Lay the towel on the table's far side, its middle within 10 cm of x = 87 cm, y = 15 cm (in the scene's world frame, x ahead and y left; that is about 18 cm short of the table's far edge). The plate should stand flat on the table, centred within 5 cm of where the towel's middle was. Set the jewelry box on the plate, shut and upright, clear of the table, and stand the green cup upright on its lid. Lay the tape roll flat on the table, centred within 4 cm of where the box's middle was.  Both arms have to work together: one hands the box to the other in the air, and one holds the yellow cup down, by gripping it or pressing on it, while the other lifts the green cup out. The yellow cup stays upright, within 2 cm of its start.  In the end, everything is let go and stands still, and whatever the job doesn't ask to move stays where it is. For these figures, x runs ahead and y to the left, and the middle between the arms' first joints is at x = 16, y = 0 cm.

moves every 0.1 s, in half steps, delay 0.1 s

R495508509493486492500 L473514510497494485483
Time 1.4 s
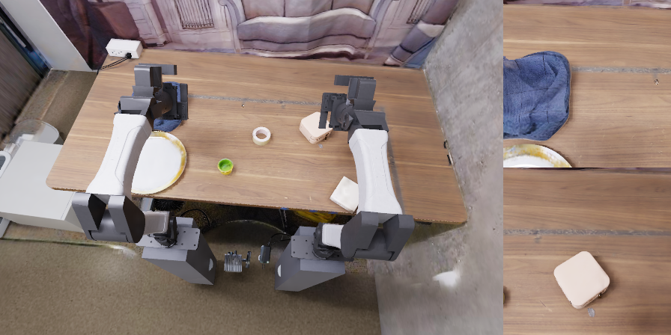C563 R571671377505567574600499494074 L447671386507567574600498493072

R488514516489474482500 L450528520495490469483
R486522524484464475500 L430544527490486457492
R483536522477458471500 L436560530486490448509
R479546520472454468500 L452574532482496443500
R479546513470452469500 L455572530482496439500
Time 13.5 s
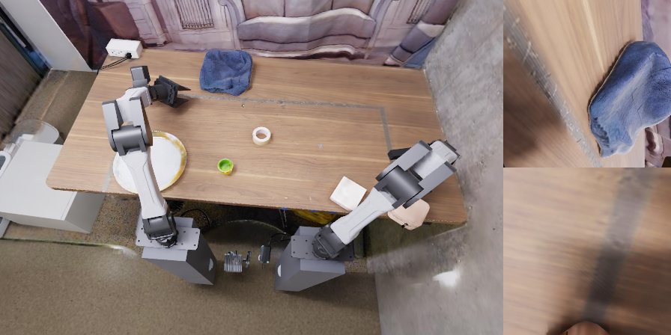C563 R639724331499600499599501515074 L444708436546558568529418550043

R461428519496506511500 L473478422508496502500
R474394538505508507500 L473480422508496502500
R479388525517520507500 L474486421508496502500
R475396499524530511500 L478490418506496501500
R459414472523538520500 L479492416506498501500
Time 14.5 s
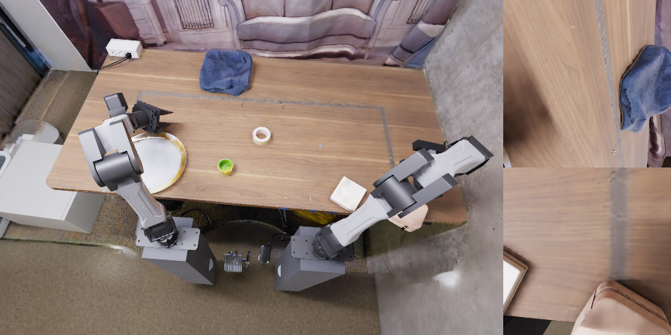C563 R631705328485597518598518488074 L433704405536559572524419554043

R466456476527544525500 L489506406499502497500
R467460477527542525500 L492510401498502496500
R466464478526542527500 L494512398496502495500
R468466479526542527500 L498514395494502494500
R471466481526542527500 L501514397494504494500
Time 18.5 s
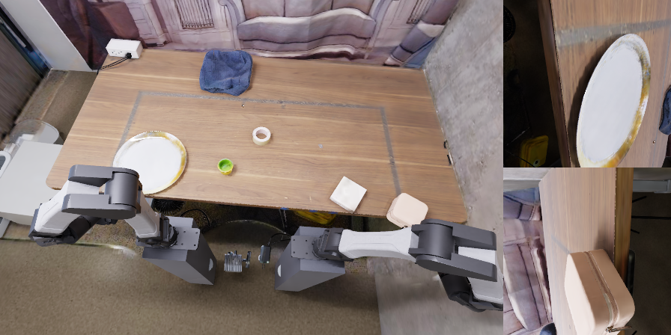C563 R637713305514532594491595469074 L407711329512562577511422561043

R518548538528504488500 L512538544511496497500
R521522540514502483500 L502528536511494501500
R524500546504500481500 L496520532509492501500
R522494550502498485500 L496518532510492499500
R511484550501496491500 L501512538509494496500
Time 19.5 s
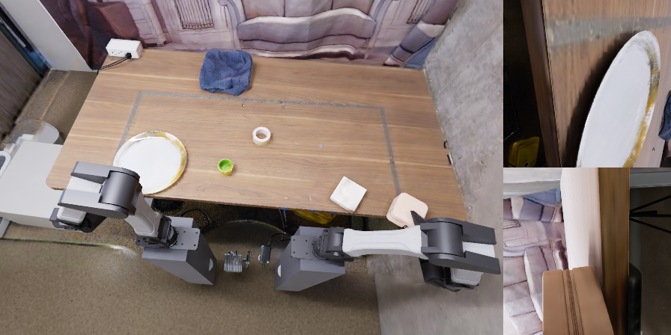C563 R638719318515519597491598482067 L409719339514560579508420560043

R505462512500498493473 L515494530514506508460
R503472511500498496484 L512496519517504507460
R503464515502496497486 L509502505520502505471
R503450523503496495486 L510508499522502501492
R490438545502488492487 L511516493521500496500
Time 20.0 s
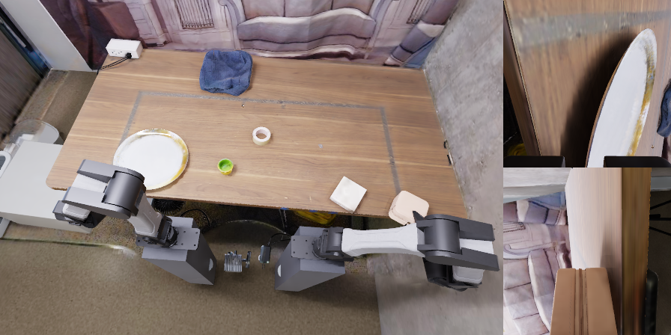C563 R639715318516519597491598483047 L410719342514556582511417555003

R478428566501482491490 L510520490517498494500
R463430585502474492490 L524504495520502493500
R456440593501470494490 L537488500521506491497
R454448593502470497490 L515468506526500494497
R452452592502472497490 L491456508529490494497
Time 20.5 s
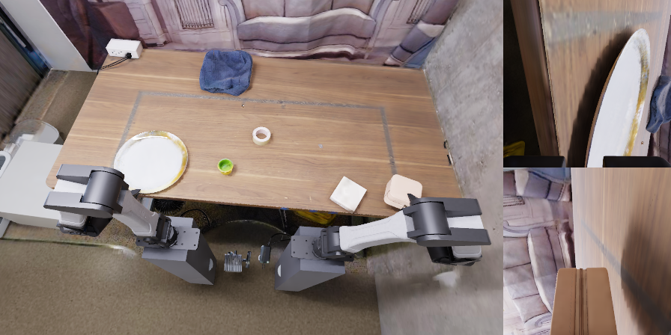C563 R633707332502520598496598481047 L411721340516549586507413548003

R450452591502474497490 L475454523529488498497
R450450591501474494490 L468456535526488503497
R449450593502474492490 L480464551521490503497
R447452592502474492490 L488468562516492504497
R441456591502476492490 L495470569514492503497
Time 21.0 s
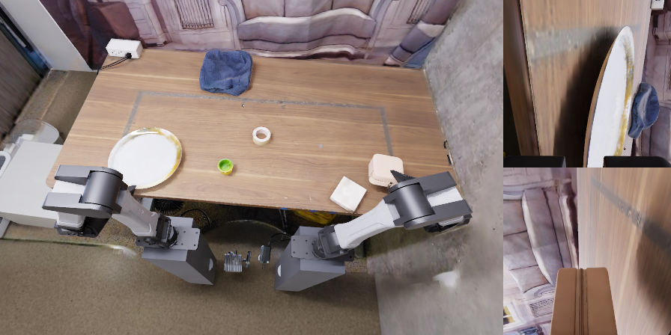C563 R621702350482520596499598480047 L408717343512542590504409541003

R439458590502478492490 L497472570513490501497
R434460587502478492490 L492474571513486501497
R437460586503480490490 L491474573513486501497
R434462582505480491490 L483474578510482503497
R430462582505482491490 L478474582509480505497
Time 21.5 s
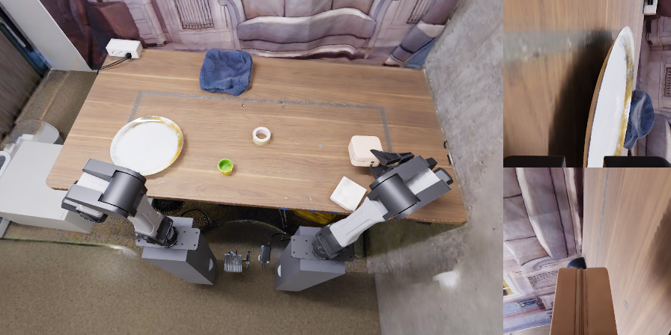C563 R604698368462519591503598480047 L409716357508540591502408540003

R428462581505482491490 L479470596512478507497
R427462580507482492490 L485468607515476506497
R424460576508484491490 L495476617513478501497
R422464575508484493490 L504484622511480497497
R419468573507484495490 L506486623509482496497
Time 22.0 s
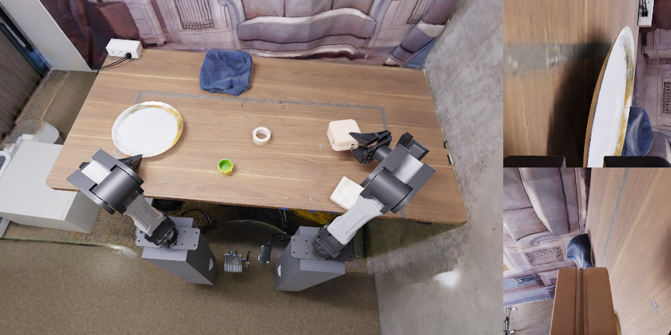C563 R588695382448519583507598482047 L410716376502541591501409541003

R417472572506484497490 L500480629510482499497
R419476573506484497490 L497472630512488502497
R421476574506486497490 L506474623511494504497
R421470577509486496490 L505488584507494504497
R420466576512486495490 L503502548502494501497
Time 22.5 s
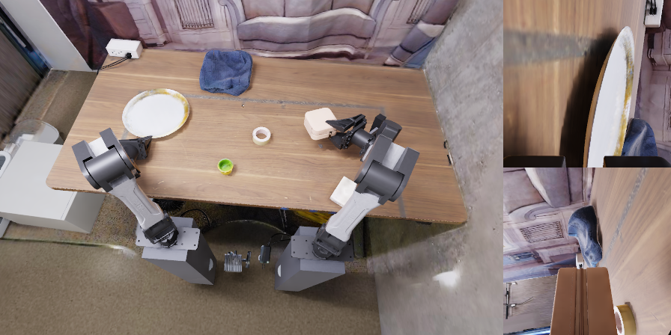C563 R570694392436518575507598483047 L413718396500543591500409543003

R414466573511486497490 L500510521498494499497
R412468569511486497490 L503512515499498497497
R409470566512486500490 L505504515
R408470565512486500490 L509498512
R403470560511486501490 L514494508503504499517
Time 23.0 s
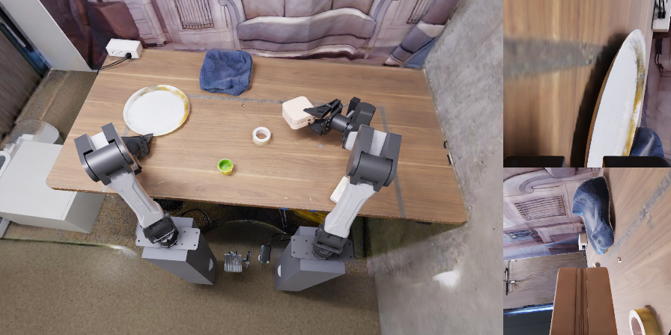C563 R551692403426516565509599486047 L412722400498545589500411545003

R403468557511486501490 L519494506503506499517
R400468554512484502490 L520486489504506498516
R398468550512484502490 L522478469505508496500
R395470546512484502490 L536458454512512495500
R393470542511484504490 L552438442520516493500
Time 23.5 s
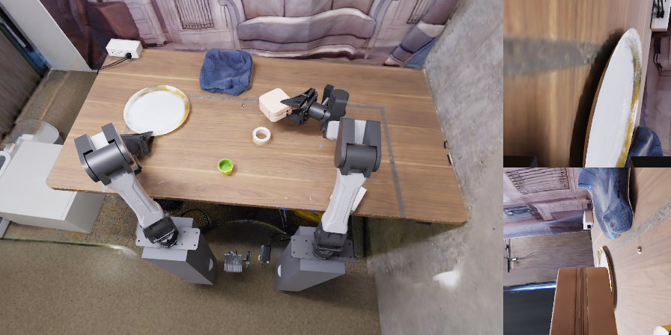C563 R529691411416513553508599489047 L412720398499544590499410544020

R392470540511484504490 L572418454529524494500
R391470537510484506490 L589406470536530493500
R390470531510484506490 L595396499542534492500
R389472529509484508490 L598392517544536491500
R386474522509484508490 L603394541543540490540
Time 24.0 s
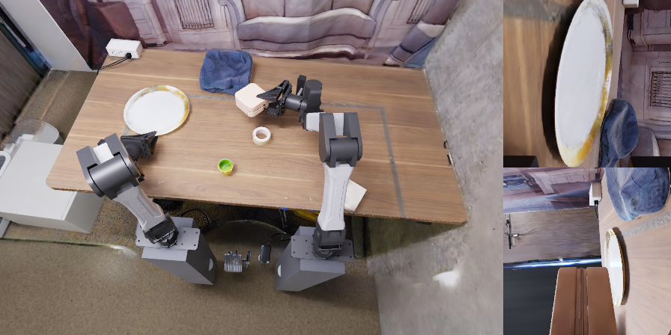C563 R510690415409510541507599491047 L421709393508532594501405532020

R385474520509484508490 L598394554543540490540
R385474515509484508490 L586400575540538491540
R384474514509484508490 L579410587535536490520
R398474513509486508490 L569428576528530491506
R412476512509488508490 L563442564523526492500
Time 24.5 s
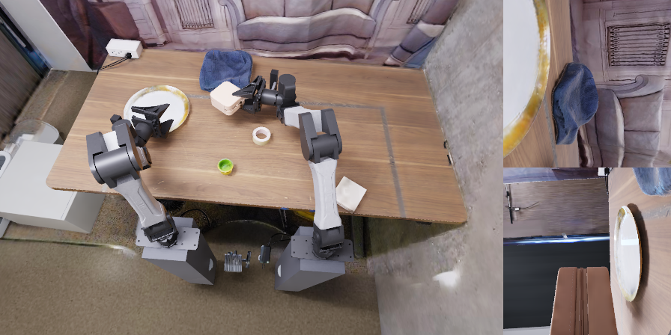C563 R488690417404505527504600495047 L435695408529511595503401511073

R434478511508492507490 L550456542517522494500
R450478511506496506490 L542466531513518494500
R464480507505498503490 L536474518510516494500
R471478506505500503490 L534480508507514495500
R475478504505500503490 L532484500506512497500
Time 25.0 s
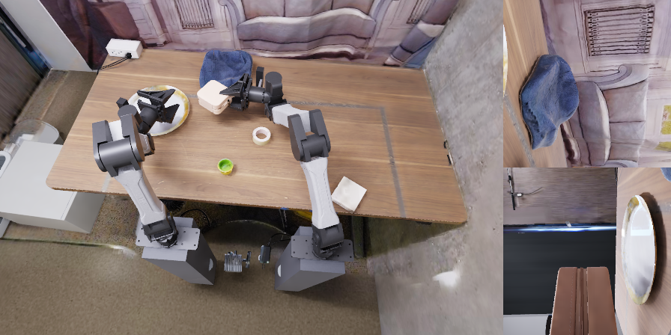C563 R479689418402502521501600497047 L440689418536503593502400503073

R478482506 L528486495505512496500
R479484504 L526488494505512496500
R481486505 L526488494505510496500
R480484502 L526488494505512496500
R480482502 L526488494505512496500
